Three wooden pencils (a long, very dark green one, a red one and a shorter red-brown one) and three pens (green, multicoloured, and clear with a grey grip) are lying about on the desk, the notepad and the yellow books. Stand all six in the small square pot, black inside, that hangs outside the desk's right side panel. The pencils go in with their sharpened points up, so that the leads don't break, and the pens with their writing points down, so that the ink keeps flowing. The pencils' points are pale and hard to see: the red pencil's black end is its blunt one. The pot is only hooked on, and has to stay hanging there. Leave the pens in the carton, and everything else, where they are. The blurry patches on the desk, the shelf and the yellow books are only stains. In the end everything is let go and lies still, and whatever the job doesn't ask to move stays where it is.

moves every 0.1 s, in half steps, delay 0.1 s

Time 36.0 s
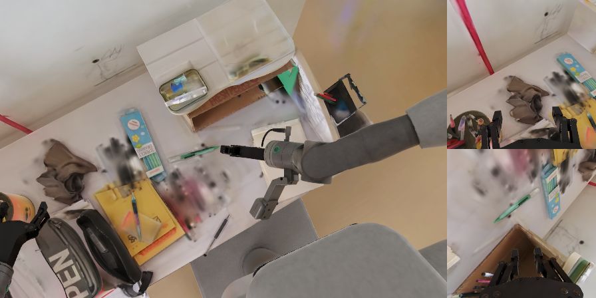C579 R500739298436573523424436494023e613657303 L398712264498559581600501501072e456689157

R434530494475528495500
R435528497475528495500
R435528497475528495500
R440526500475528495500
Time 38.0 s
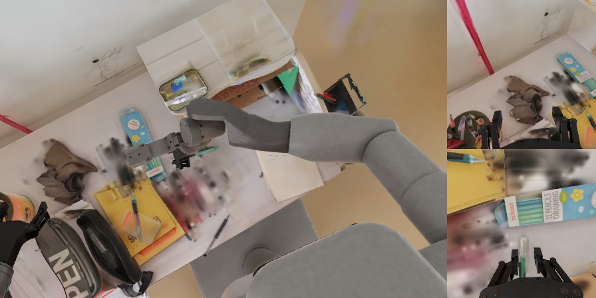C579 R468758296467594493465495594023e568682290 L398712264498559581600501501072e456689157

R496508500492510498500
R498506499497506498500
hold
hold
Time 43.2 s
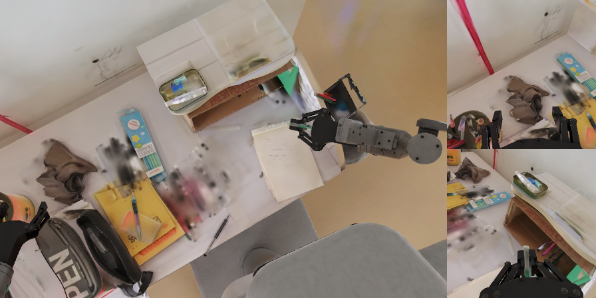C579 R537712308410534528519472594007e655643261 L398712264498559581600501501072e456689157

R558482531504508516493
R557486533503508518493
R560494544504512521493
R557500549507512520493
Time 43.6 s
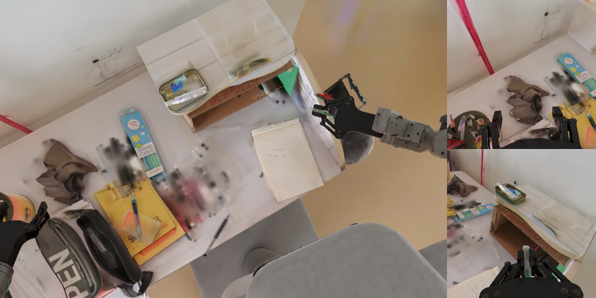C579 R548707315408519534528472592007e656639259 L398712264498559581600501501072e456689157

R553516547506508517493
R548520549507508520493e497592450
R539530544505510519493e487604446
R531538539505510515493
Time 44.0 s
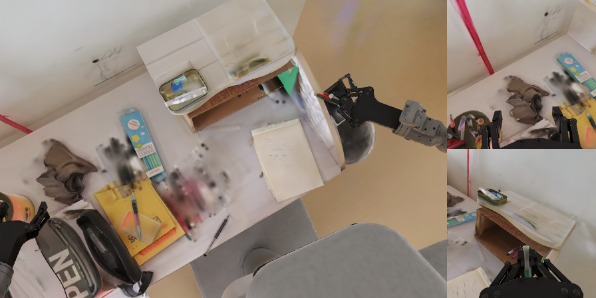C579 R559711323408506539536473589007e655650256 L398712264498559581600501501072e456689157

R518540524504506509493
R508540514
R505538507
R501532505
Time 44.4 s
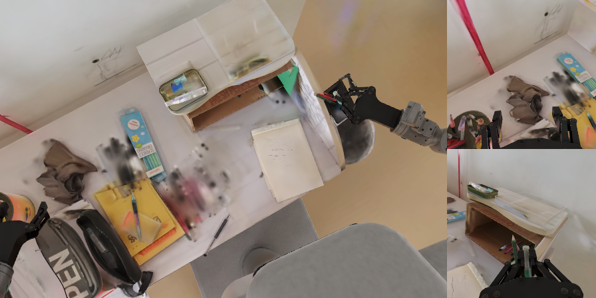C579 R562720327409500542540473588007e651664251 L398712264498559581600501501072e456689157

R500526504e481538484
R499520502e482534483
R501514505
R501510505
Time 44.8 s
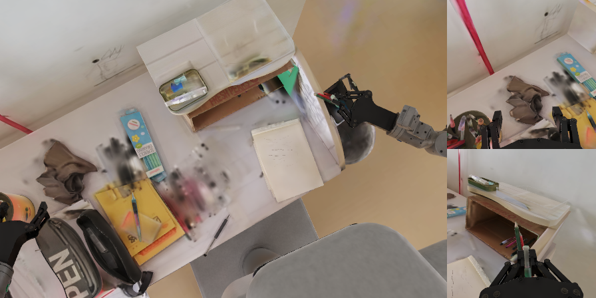C579 R563725327409500542540474588007e648670248 L398712264498559581600501501072e456689157

R500510504
R499512502
R499512502
R498510499e487522486
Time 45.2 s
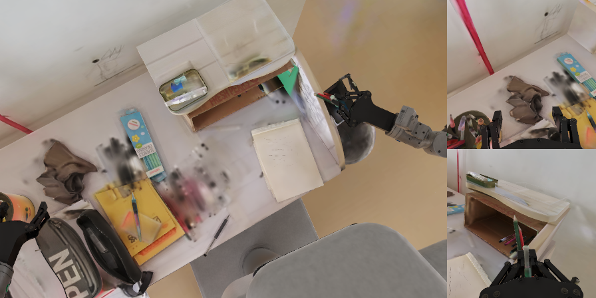C579 R563728327409500542540473588007e646673248 L398712264498559581600501501072e456689157

R497504501e489516487
R501500505
R501500503
hold
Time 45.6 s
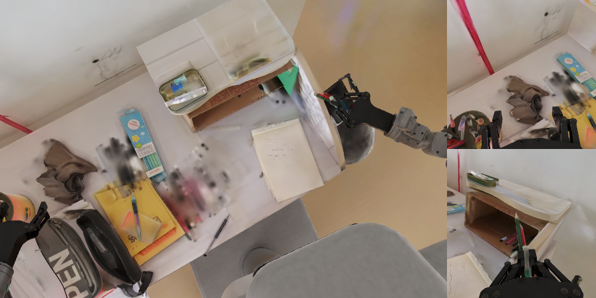C579 R563729327409500542540473588007e645674247 L398712264498559581600501501072e456689157

hold
R502500501500500500517
R502500501500500500517
R513484482500498496513
R525468461502494492500
R502486445503488483500e530454476
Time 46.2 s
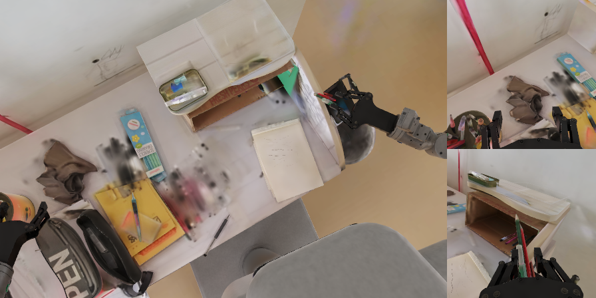C579 R565727325409501541539472588022e647672246 L398712264498559581600501501072e456689157

R472506440501484478500e519472476
R459510446503484479500
R456514449503482479500
R455514451503484479500
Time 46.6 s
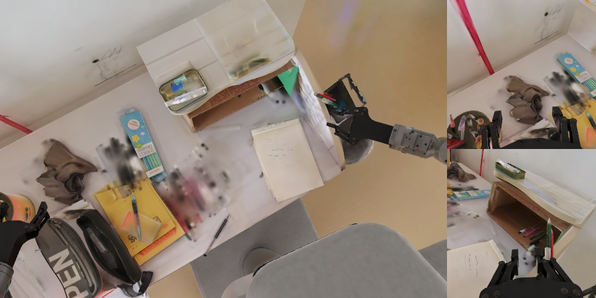C579 R560728314406516531524465591023e651665242 L398712264498559581600501501072e456689157

R455514451503484479500
R454514448503484479500
R453514450503484479500
R452514447503482479500
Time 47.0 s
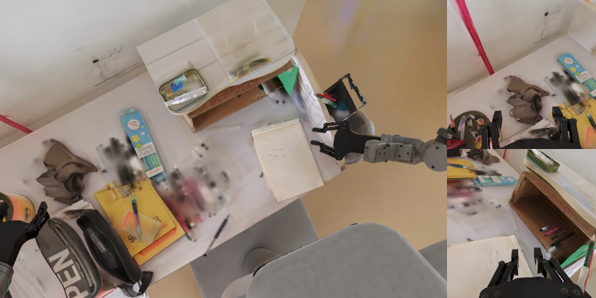C579 R551733304407531521507460591023e652662243 L398712264498559581600501501072e456689157

R451514446503482479500
R450512448503482479500
R450512448503482479500
R451512449503482479500
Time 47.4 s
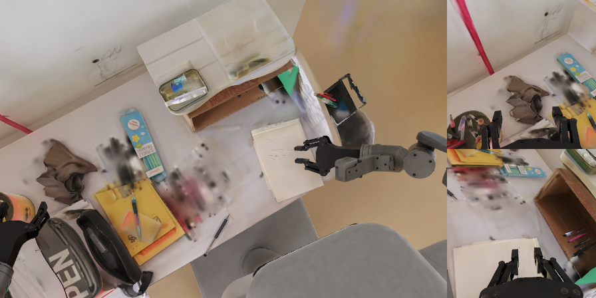C579 R541737293412547511489458590023e652662245 L398712264498559581600501501072e456689157

R450512448502482480500
R447512448502484480500e480538502
R449510449502484480500
R447508448502484480500
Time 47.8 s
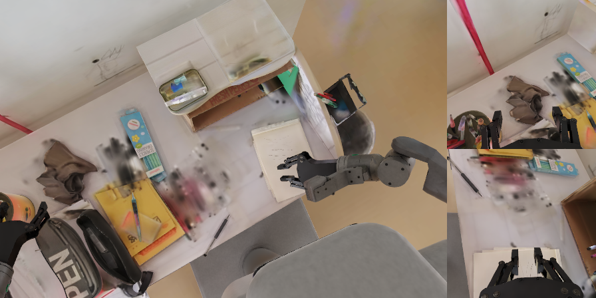C579 R533742283421562502471460587023e649668246 L398712264498559581600501501072e456689157

R446510450502482480500
R444508449503482483500
R447510453504484481500
R447510448502482480500
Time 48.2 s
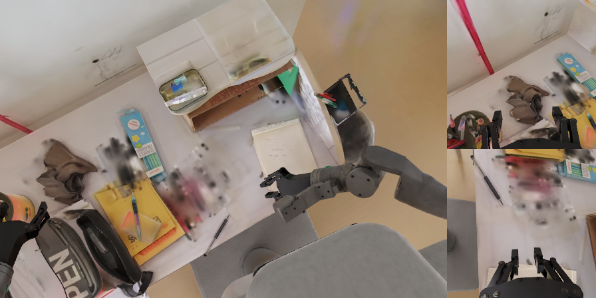C579 R524746273433574495455465582023e641679249 L398712264498559581600501501072e456689157

R445508447502482480500
R446510450504482481500
R447512448502482480500
R449514449503482479500
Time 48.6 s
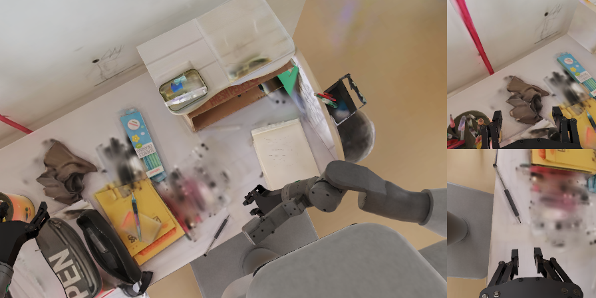C579 R514749263447584490440472575023e628690254 L398712264498559581600501501072e456689157

R446514450503482479500
R449514449503482479500
R450514450503482479500
R454516452502484480500e398504563
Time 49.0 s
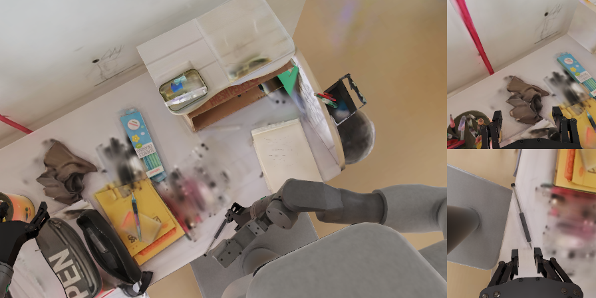C579 R505753253464592486428482567023e608698262 L398712264498559581600501501072e456689157

R456516456504484481500e399494566
R465514473507484483500
R468510472504488486500
R476510477503490488500e431480539
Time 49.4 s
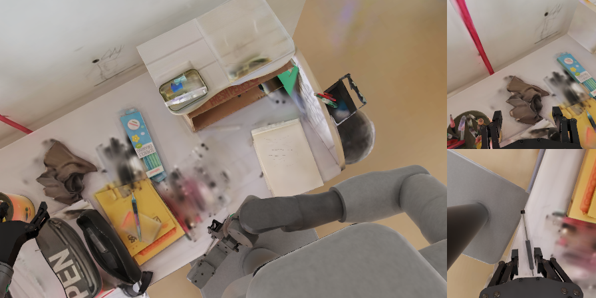C579 R497756244478596484420491559023e589698271 L398712264498559581600501501072e456689157

R481508484503490490500
R483508490504494493500
R487506486502494492500
R491506488501494494500e463480525
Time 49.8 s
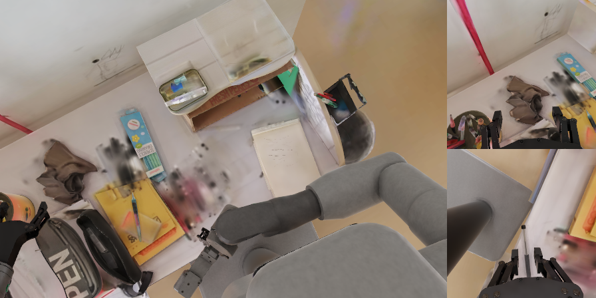C579 R493757240485598484417496555023e578695276 L398712264498559581600501501072e456689157

R491504495502496497500
R494504499502496497500
R495504493500496496500e471482518
R495504493e471478522
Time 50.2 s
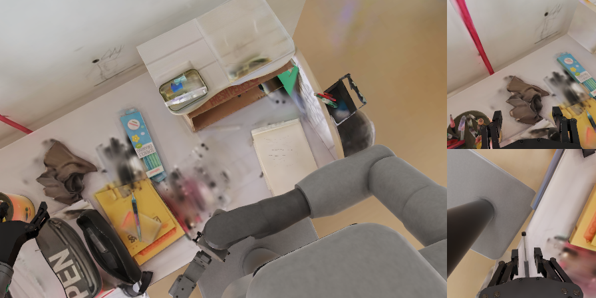C579 R491758238489598484415499553023e572692278 L398712264498559581600501501072e456689157

R494504503504498498500
R497506498502498497500
R498508496
R501506498e486486513
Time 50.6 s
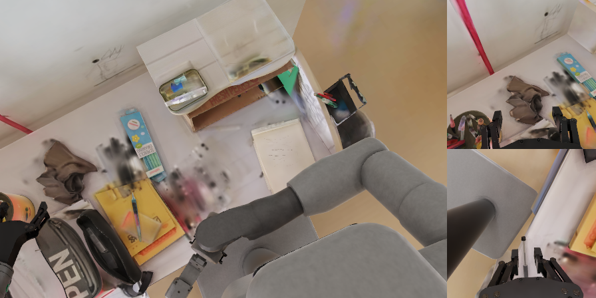C579 R490759237490598485415500552023e568690281 L398712264498559581600501501072e456689157

R501504498e489486515
R499500506
hold
hold
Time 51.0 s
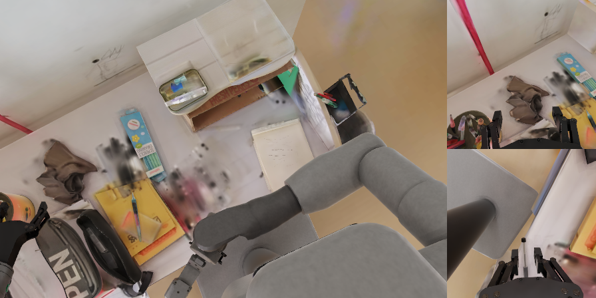C579 R490759237491598485415500552023e567688282 L398712264498559581600501501072e456689157

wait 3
R501508498501498498491
R501516498501498498491
R501520498500498500494
R501518498
R503516499e493492508
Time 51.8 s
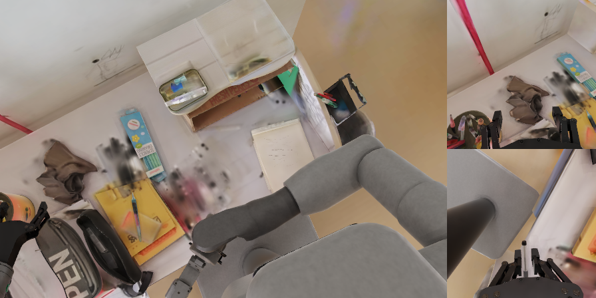C579 R490762236491598485414500551015e566688282 L398712264498559581600501501072e456689157

R503516499e492490509
R500516507
R501516503
R500510500
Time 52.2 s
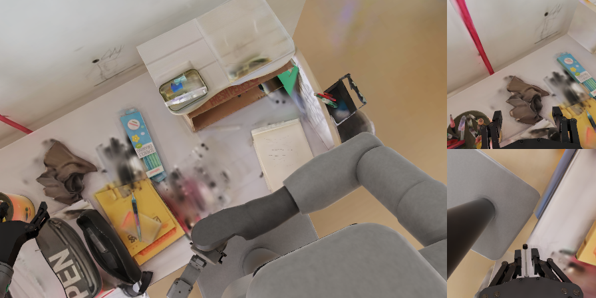C579 R490765237491598485414500551015e566688282 L398712264498559581600501501072e456689157

R501504498
hold
hold
hold
R501502498500500500485
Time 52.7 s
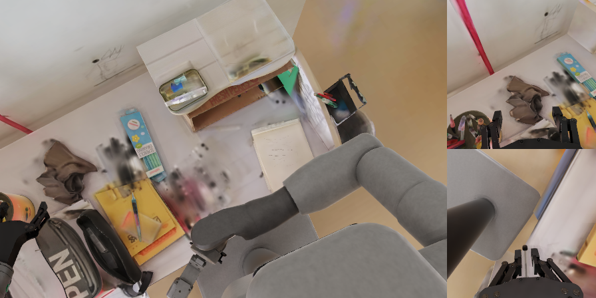C579 R490766237491598485414500551014e566688282 L398712264498559581600501501072e456689157

R501502498500500500486
R500502500500500500494
R499500502500500500494
R501500503500500500494
hold
R500484500
R500466500
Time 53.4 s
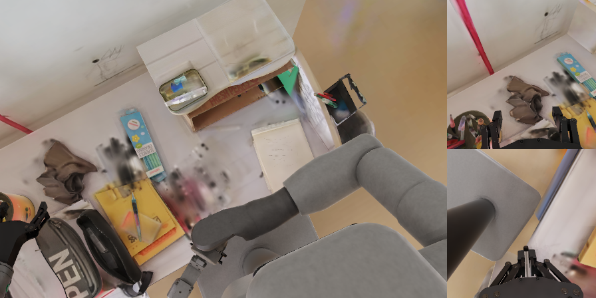C579 R490765236492598485414500551006e567688282 L398712264498559581600501501072e456689157

R514452520501508510494
R529448542501516519494
R541456549500518521494
R541462545500518521494e607498516
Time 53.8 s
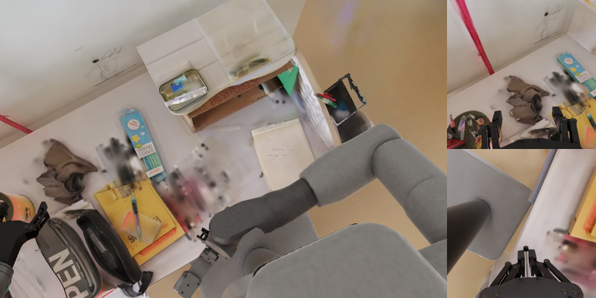C579 R494757242482597487418493557006e576687286 L398712264498559581600501501072e456689157

R544466544500518521494
R543468546500518521494
R542468543497518521494
R542468543497518521494
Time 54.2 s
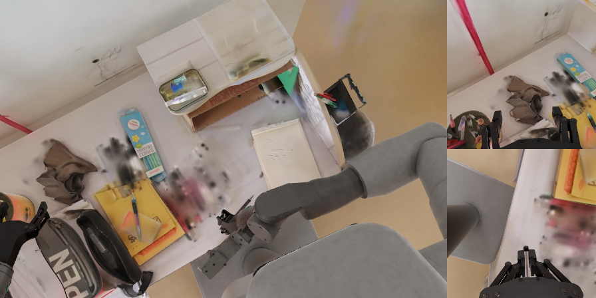C579 R502750252466593490428480567006e599686287 L398712264498559581600501501072e456689157

R543468546500520521494
R545468547500520521494e609482448
R546468545498518520494e606474446
R547470543498520520494
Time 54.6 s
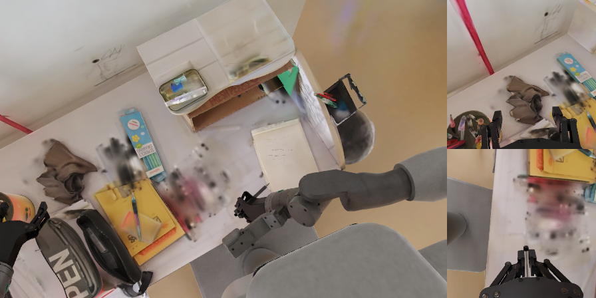C579 R510744262450587496441470575006e621682279 L398712264498559581600501501072e456689157

R546470545500520521494
R546470545500518521494
R546470548501518519494
R546470548501518519494
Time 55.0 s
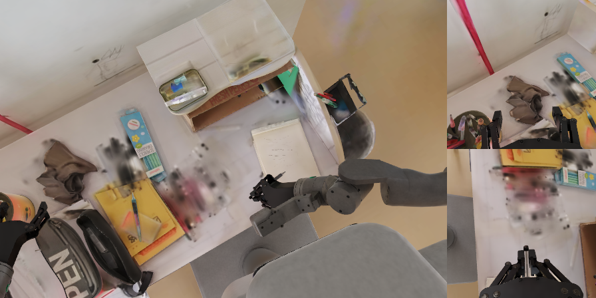C579 R518737272437577503458462582006e639671271 L398712264498559581600501501072e456689157

R545470547501518519494
R546472548499518518494
R545472547499518518494
R546474548502518517494
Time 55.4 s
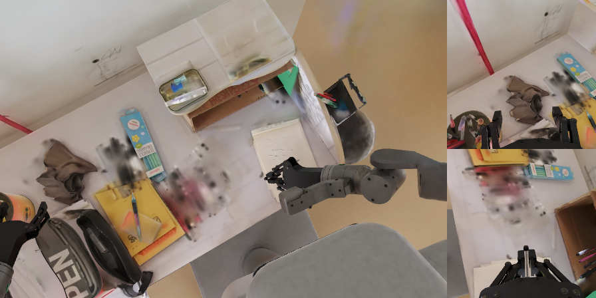C579 R526730282426566512476458587006e649655267 L398712264498559581600501501072e456689157

R547474546501518519494
R547476546501518519494
R546476548502516517494
R546474548500516516494
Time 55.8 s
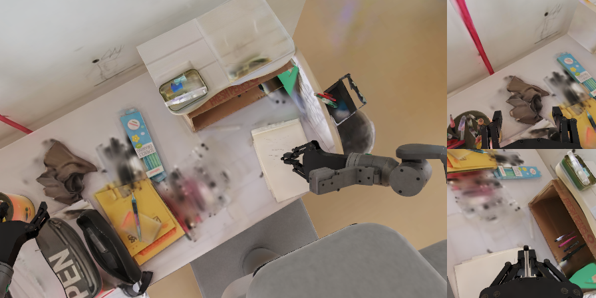C579 R535724292419554523495455589006e653640268 L398712264498559581600501501072e456689157

R546474548499518518494
R546476545499518518494
R546478545501518519494
R545478547501518519494
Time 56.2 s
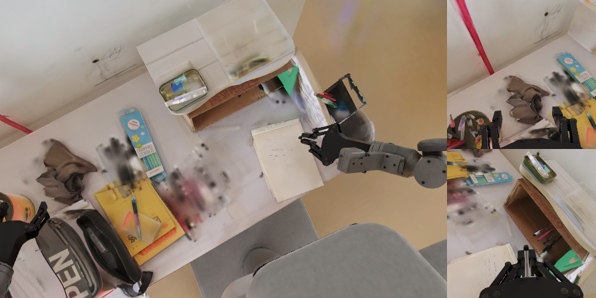C579 R543717302416541534514455588006e653630270 L398712264498559581600501501072e456689157

R546482548498518520494
R545484549500518521494
R547490550500520521494
R547494550500520521494
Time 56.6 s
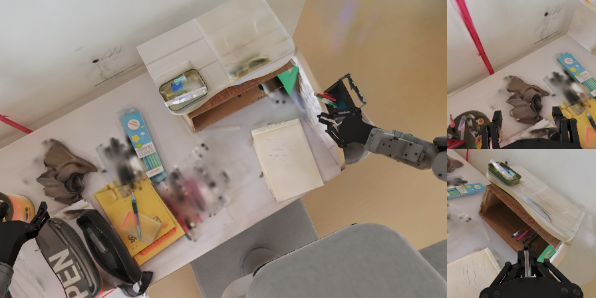C579 R553712313415528546533459585006e652629270 L398712264498559581600501501072e456689157

R545506549500520521494
R545518549499520522494
R534536536499514518494
R526550527500510512494
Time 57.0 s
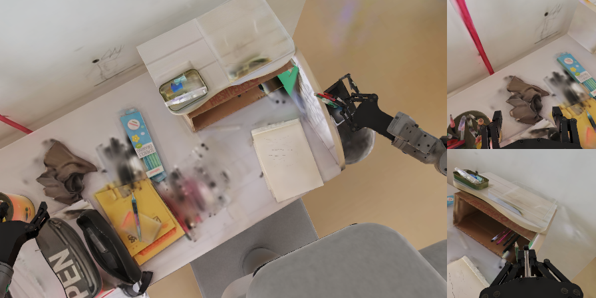C579 R562714323419515557550466580006e653636269 L398712264498559581600501501072e456689157

R514548513500504504494
R507544504
R502538501e498544480
R500532500e498540480
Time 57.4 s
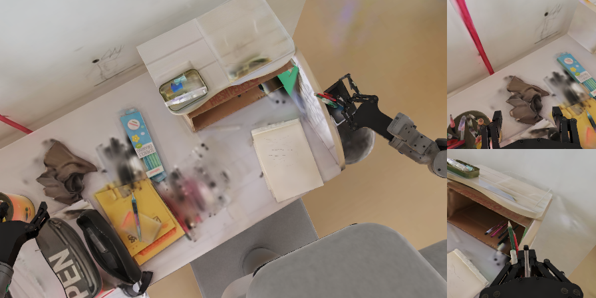C579 R565723326420512559553467578006e653647266 L398712264498559581600501501072e456689157

R503526499
R501522498
R498516499
R497512501
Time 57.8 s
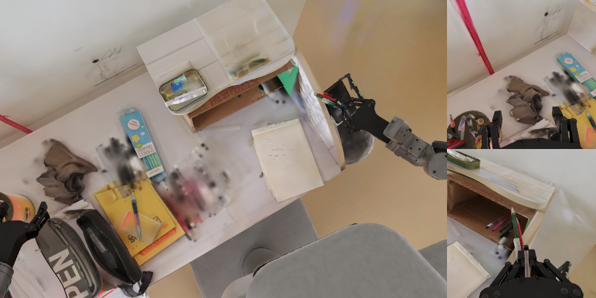C579 R566729325421513560553467578006e652653263 L398712264498559581600501501072e456689157

R497512501
R497512501
R498512499
R498508499
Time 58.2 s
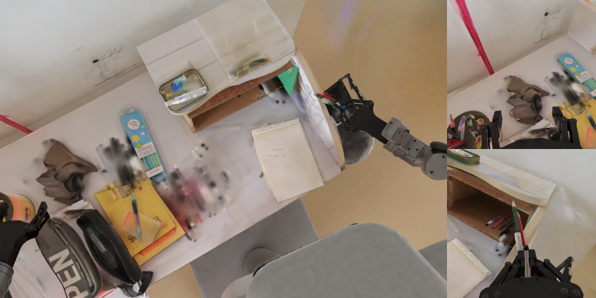C579 R566732326421512560553467578006e652656262 L398712264498559581600501501072e456689157

R497504498
R496500500
hold
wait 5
R500500500499502502518 L525514496489496498460
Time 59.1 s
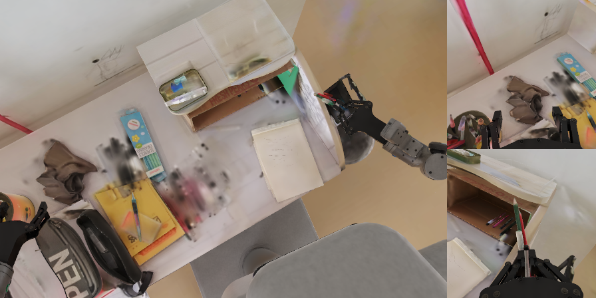C579 R566733326420512559553467578006e651656262 L398712264498559581600501501072e456688157

R501500498499502502518 L550528494477494496460
R521478491500500500514 L562538497474496497464
R541458482498500499500 L556540495478496499483
R533472487 L538526499488500497493
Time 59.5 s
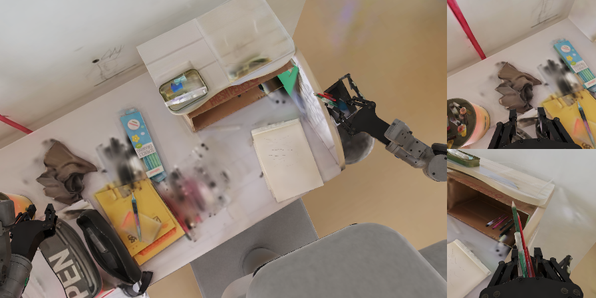C579 R568729325421512560554468578023e652653263 L406718262496570571600500506028e457688155

R536476502493502496500 L536526498488500497500
R550464517490504494500 L541538494480496498500
R537472512492500493500 L538528499485498498500
R533480515490500494500 L539528500486498496500
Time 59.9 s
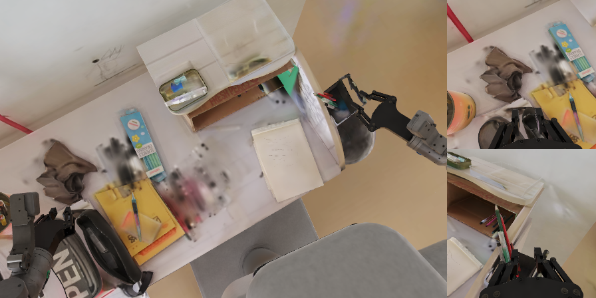C579 R576723326422517561555470578023e653639267 L414725261495578563600499508024e458688155

R543476525487504495500 L546538497480494498500
R550468534488504493500 L544532500485498498500
R546470532486502492500 L532518505492500498500
R543474530489502491500 L518514501494498499500
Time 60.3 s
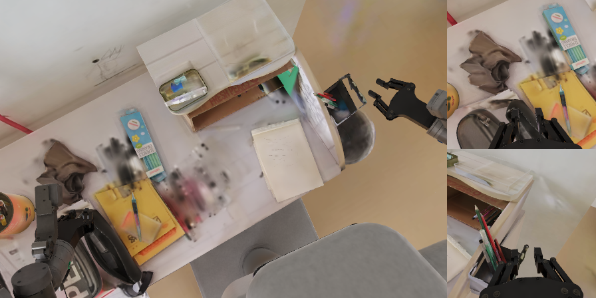C579 R585718332425526561556476579023e652627271 L421731260495584553599499511024e457689156

R539476528491502492500 L519514499492498498500
R543472530488502493500 L518516497489498498500e419428472
R550468534486502492500 L514518492486498501500e422434483
R554468538487504490500 L515520490487500502500e444452493
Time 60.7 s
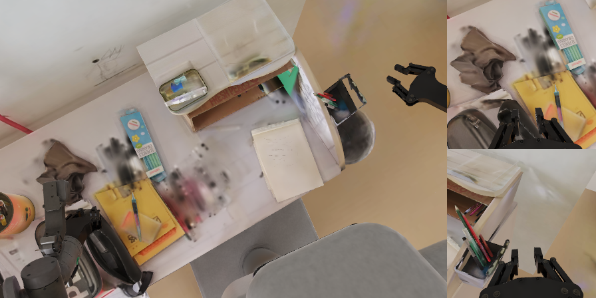C579 R594713338428535560557481580023e648615274 L425733261496586551599497513024e451683154

R538478527491502492500 L512516491492502502500
R517492510e507490481 L520518493491500499500
R505498503e517504475 L530524497488496497500
R500494507 L534530497484498500500e454480524
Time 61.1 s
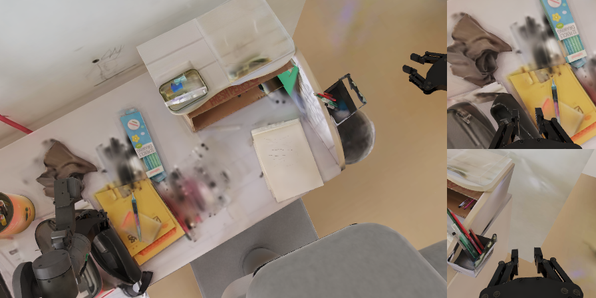C579 R600710342430542558557484581023e646608275 L428737260495590544599498515024e443678154

R500496504 L535532495482498499500e457486530
L535534495482498499500
L536534498484498500500
Re511506485 L537532501485498498500e484514535
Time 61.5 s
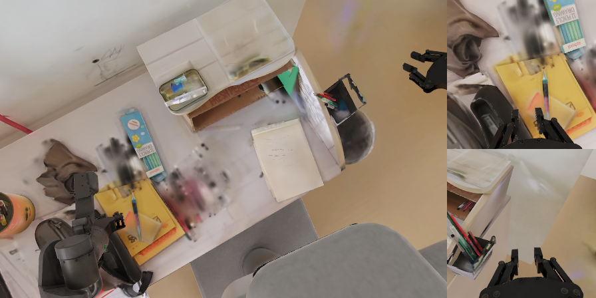C579 R600709342430541558557483580023e647609273 L435744258495595532598499518024e437677160

Re513506482 L532530500488498497500e485510533
R498496503 L521524500491498499500
L519522499491498499500
L516520500494498499500e478492522
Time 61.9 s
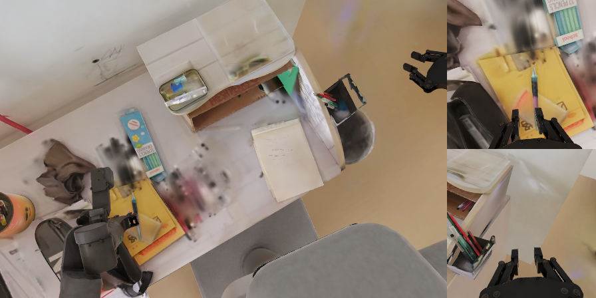C579 R600709342430541558557483580023e648610271 L441749258495597524598500520024e435679166

L513518501494500499500e467478520
L505514496495500501500
L507510500497500501500
Re508506486 L507510500e478482515
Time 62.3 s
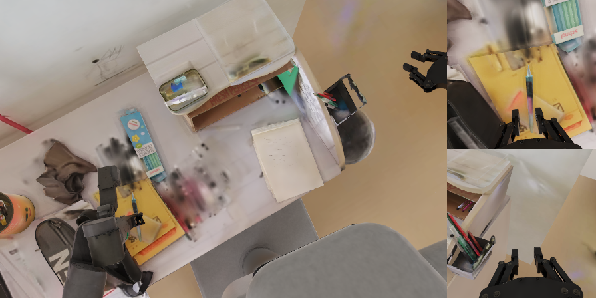C579 R600709342430541558557483580023e648610271 L444753258496598520598500521024e432678169

Re508506486 L507510500497500498500e468474519
R499496502 L499510497
L500510500
L504510500497498501500
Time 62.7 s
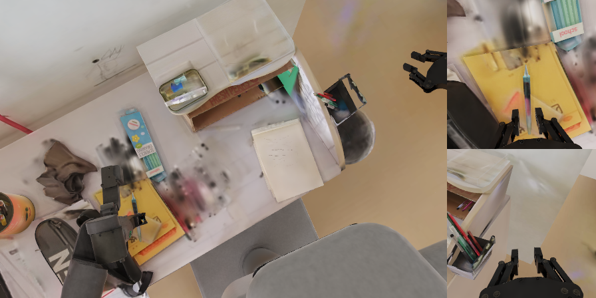C579 R600709342430541558557483580023e649610270 L445755257496598518598500521024e428675172

L505508499e478480517
L502504501e476474514
L494500499
hold
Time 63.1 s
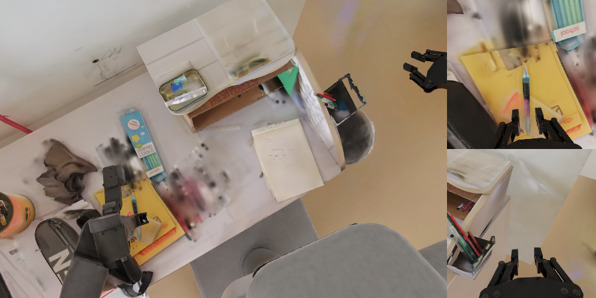C579 R600709342430541558557483580023e649610269 L445756257496598517598500522024e426673174

hold
hold
L501508498500502500492
L504516498500504500492
L503520495498502499495
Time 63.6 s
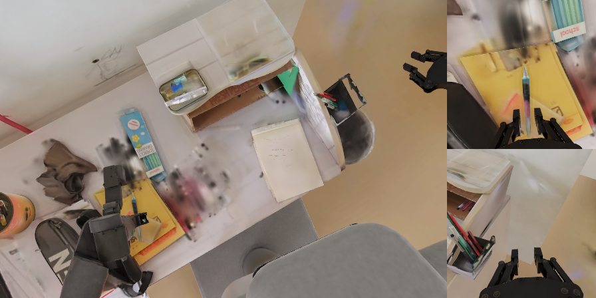C579 R600709342430541558557483580023e649610269 L445756258496598518598501521019e426673174

L505520496e491490508
L502516497e487486511
L498510499
L498510499
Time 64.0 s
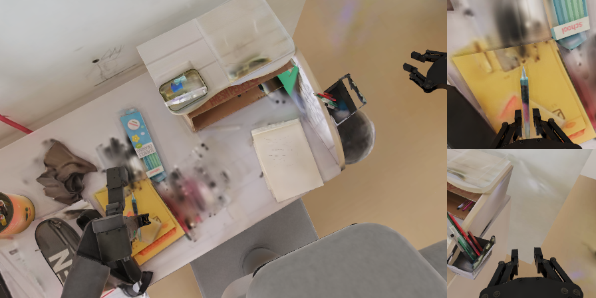C579 R600709342430541558557483580023e649611269 L446760257496598517598500520016e425672175

L500512500
L501512498
L503508499e493492505
Le493492505
